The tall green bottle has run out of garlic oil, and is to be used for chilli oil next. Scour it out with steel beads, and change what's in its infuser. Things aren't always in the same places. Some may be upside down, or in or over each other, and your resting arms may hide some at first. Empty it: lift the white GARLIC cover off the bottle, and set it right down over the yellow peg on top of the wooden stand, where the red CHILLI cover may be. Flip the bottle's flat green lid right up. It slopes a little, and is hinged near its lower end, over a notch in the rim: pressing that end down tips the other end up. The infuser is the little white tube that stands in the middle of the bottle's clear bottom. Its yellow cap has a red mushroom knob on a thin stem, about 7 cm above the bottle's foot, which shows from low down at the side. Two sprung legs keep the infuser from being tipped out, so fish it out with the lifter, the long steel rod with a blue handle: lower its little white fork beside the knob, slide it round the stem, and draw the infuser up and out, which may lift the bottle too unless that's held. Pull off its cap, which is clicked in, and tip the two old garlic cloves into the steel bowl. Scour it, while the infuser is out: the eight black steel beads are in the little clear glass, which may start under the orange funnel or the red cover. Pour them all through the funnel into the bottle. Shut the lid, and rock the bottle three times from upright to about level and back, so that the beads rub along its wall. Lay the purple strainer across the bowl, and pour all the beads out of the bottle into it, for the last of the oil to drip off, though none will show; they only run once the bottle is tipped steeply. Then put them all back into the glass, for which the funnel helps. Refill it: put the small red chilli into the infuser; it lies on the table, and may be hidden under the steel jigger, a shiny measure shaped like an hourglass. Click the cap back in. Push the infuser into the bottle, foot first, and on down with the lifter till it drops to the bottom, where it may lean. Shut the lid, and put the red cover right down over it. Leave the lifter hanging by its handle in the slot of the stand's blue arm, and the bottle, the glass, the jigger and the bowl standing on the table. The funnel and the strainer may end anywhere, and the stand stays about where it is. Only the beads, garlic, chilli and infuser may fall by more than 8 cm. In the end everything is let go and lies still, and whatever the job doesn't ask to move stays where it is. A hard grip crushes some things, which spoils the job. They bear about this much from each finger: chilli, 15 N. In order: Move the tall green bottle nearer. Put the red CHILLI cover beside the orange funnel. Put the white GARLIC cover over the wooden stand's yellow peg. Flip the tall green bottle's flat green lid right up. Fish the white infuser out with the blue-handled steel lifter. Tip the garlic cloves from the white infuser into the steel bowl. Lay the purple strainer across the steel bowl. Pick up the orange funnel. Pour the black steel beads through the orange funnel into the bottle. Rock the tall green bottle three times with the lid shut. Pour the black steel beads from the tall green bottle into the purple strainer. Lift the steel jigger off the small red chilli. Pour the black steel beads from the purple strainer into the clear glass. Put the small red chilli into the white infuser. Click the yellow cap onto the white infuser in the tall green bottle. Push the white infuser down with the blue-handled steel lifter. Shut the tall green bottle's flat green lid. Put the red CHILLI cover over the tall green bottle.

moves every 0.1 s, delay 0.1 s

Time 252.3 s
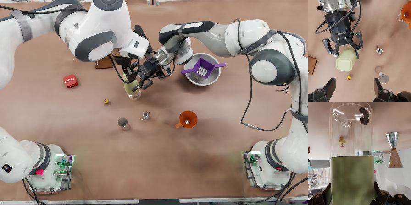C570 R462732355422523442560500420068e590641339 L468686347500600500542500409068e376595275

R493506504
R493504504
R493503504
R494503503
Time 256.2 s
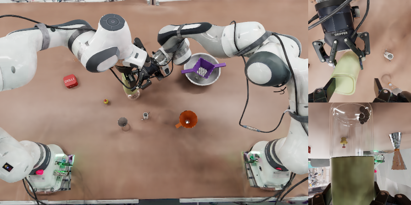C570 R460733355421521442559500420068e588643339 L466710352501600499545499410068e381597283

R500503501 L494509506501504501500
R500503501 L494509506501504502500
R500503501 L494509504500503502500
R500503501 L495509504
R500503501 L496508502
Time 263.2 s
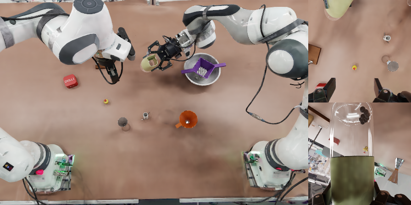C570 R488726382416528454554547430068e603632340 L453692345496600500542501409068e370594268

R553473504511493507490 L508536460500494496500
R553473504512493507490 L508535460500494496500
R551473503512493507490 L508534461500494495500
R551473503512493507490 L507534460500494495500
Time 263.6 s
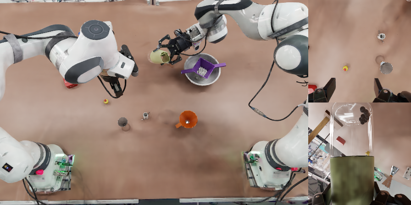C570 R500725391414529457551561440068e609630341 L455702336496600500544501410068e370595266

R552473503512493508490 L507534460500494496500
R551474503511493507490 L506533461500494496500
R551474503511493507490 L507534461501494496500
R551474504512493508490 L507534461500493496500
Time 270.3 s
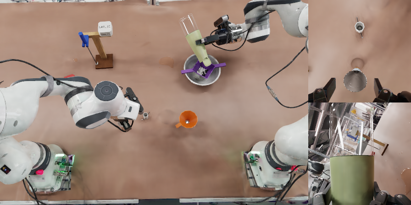C570 R542722408404508474497592540068e635631345 L459735311500600500553500415068e377595270

R498504505481498486490
R496489500486498489490
R495474495490498491490
R495466492494498493490
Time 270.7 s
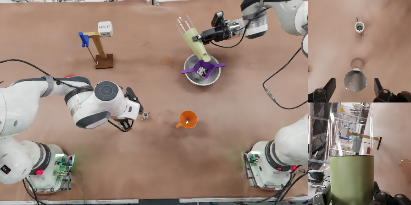C570 R539721410405513472506597523068e632630344 L459735311500600500553500415068e377595270

R486472482490498491490
R477483473485499489490
R480494473488499490490
R475502469486500490490
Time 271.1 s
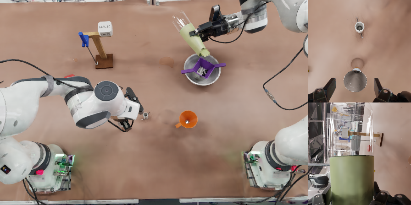C570 R533713407406516469514598511068e628626341 L459735311500600500553500415068e377595270

R473504469483501489490
R481502476486501491490
R478501475485502491490
R474499474484502490490
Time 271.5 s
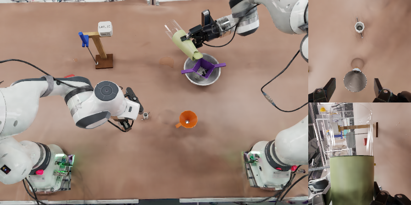C570 R525715401408520465523597496068e624624340 L459735311500600500553500415068e377595270

R481498479487503492490
R476498476486502491490
R473498474484503489490
R481498479487502491490
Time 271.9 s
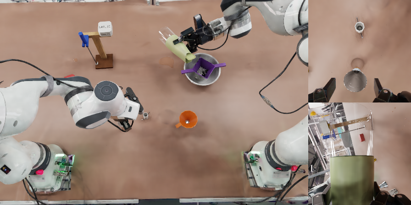C570 R516716395410522463531593480068e620623338 L459735311500600500553500415068e377595270

R477498477486502491490
R474498475484503490490
R481498480487503492490
R477499478486503491490
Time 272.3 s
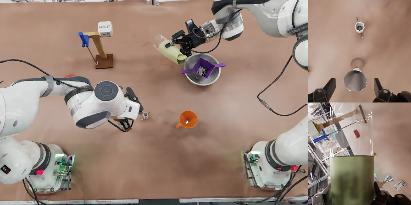C570 R508716389412524460539585466068e616623337 L459735311500600500553500415068e377595270

R473499476484502490490
R480498481487502492490
R476499479486502491490
R472499479484503490490
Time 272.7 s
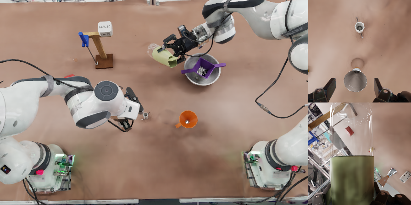C570 R500717382414526457546575453068e612623336 L459735311500600500553500415068e377595270

R478498485487503492490
R473498483486502492490
R470498482484502491490
R476499488487502493490
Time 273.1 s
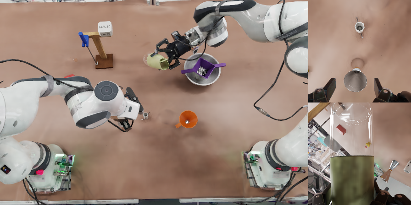C570 R492717376416527453552561441068e608623335 L459735311500600500553500415068e377595270

R471501486486502493490
R468503485483502492490
R474503490487502494490
R470503487485502493490
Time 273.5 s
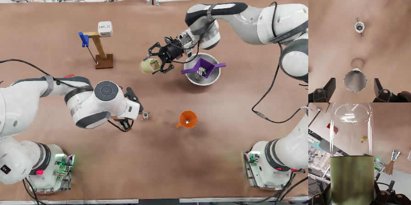C570 R484717369418527450557546432068e604624334 L459735311500600500553500415068e377595270

R466503485483503492490
R473502490487502494490
R469502487485502493490 L498504499
R466502486483502492490 L496507499
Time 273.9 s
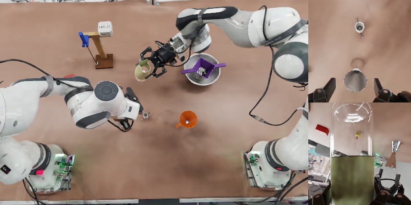C570 R476718364419526447559531425068e600627335 L459735311500600500553500415068e377595270

R473501491487502494490 L496507499
R469503488486502493490 L495510498
R466505486483503492490 L495513498
R473504490486502493490 L497512498
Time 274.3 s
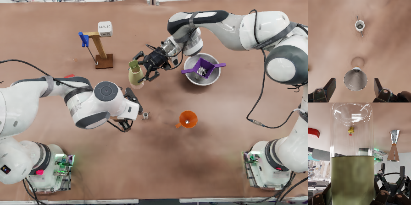C570 R467718358421525444560513421068e595630335 L457736311499600500553500415068e377595270

R478514493490502495490 L499515499
R484521498493502497490 L501517500
R488526500494502498490 L502519500
R491520503496502499490 L503517499
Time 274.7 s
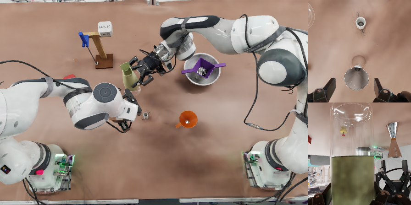C570 R462723354422524442560502420068e591635336 L456738311499600500552501415068e378595270

R493518504497501500490 L503517499
R495515505 L504517500
R496513505 L504516500
R497511504 L504516500
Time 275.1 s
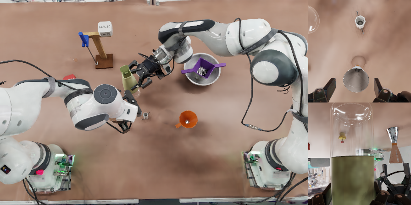C570 R461729355422522442559499419068e590639338 L456740310499600500552501415068e379595272

R498510504 L503515500
R498508503 L503514500
R499508503 L503513500
R499509503 L503513501
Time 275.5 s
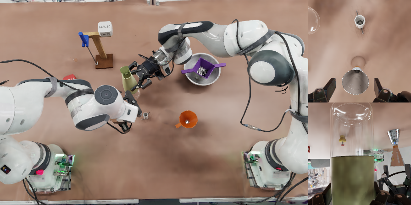C570 R461731355421522442559498419068e589642339 L456741310499600500552501415068e380595273

R499510503 L503513501
R499509503 L503513500
R499506502 L503512500
R499504502 L503511500
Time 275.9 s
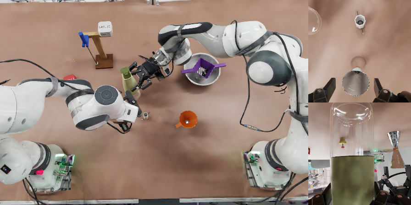C570 R461733355421522442559497419068e589643339 L456742311499600500552501415068e380596274

R499504502503500501490 L503511500
R500504502503500501490 L503510500
R500504502 L502510499
R500504502 L502507499
